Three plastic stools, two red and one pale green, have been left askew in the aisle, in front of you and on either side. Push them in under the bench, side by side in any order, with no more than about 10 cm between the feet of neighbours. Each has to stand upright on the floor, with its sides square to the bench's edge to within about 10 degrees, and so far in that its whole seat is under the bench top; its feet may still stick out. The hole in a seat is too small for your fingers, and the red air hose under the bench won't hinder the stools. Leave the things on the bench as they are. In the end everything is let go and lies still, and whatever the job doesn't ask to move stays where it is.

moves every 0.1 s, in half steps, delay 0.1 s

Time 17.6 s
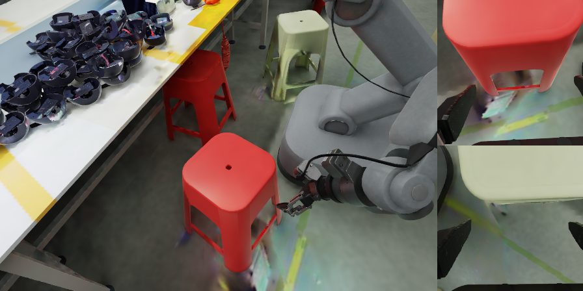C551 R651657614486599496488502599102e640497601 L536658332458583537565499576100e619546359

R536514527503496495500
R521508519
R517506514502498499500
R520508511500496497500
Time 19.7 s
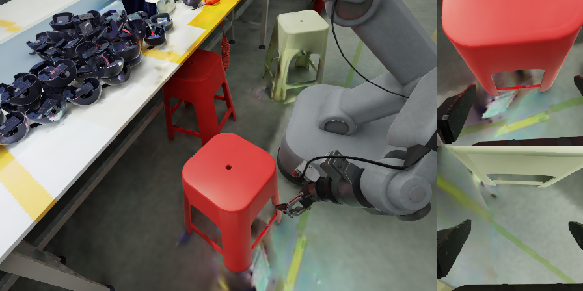C551 R661666619489599496482502598102e656507596 L535662332457583537565500576100e617549359

R474556519503504510500 L488556510
R470556518501502510500 L488556510
R473556518501502510500 L488556510
R472554516502504509500 L486556512
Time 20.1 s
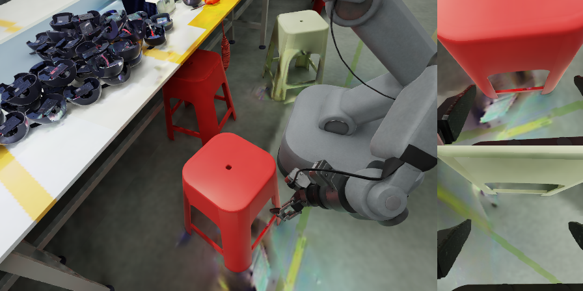C551 R657678620483599496483502599102e668522587 L532673334457583537565500576100e611555360

R471552515502504509500 L485554513
R463546506501502507500 L479550518
R454538505 L474544519
R449526502 L470536526
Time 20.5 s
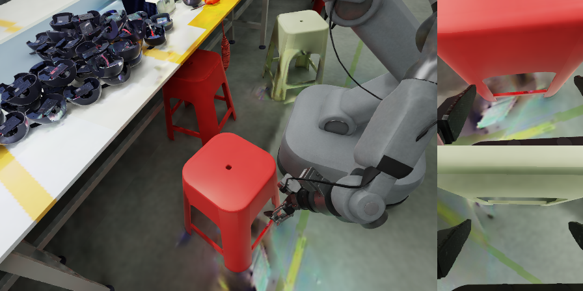C551 R650688621479598496484500599102e670534582 L528682337458583537565499576100e604561362

R449520499 L467528529
R448510489500502503500 L466520532
R440504483 L466514534500498500500
R431500475498504504500 L464506541
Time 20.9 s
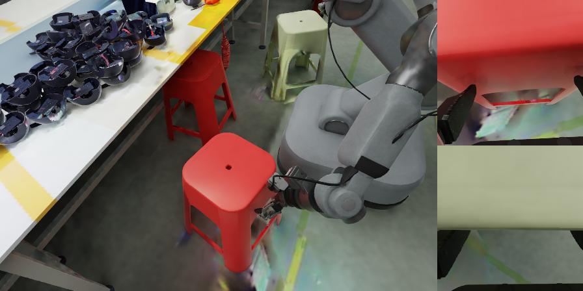C551 R644691620480598497486500599102e669537582 L523686341458583536565499576101e601564364

R417498474500506506500 L458500549501496502500
R413496475500506506500 L448496556
R413496475498504507500e503508495 L446496560501498502500
R412496478499506508500e503514492 L445496558501496502500
